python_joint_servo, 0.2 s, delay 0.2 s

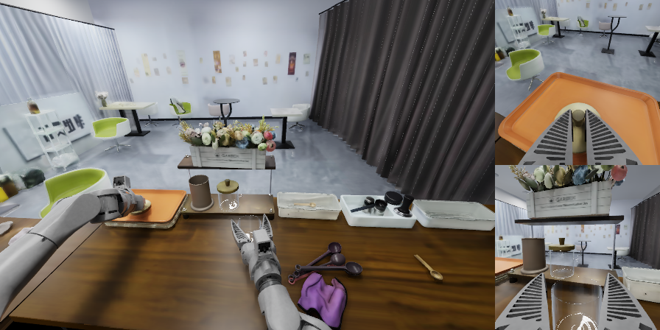R joints -49 -25 -53 -106 18 2 -42, 595 27 106, 98 20 -5, 20 -98 0, 106. L joints 30 50 14 -88 -71 39 34, 739 498 86, 77 26 -58, 32 -95 0, 22. Base. Camera 54 22 609, 89 1 -46, 0 -100 -2
right.servo_j([-0.847, -0.433, -0.921, -1.843, 0.307, 0.029, -0.741])
right.gripper.move(0.106)
left.servo_j([0.516, 0.877, 0.238, -1.533, -1.244, 0.688, 0.589])
left.gripper.move(0.022)
base.move(0.000, 0.000, 0.000)

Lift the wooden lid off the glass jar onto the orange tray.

right.servo_j([-0.867, -0.425, -0.894, -1.865, 0.300, 0.004, -0.729])
right.gripper.move(0.108)
left.servo_j([0.508, 0.867, 0.248, -1.521, -1.235, 0.682, 0.593])
left.gripper.move(0.016)
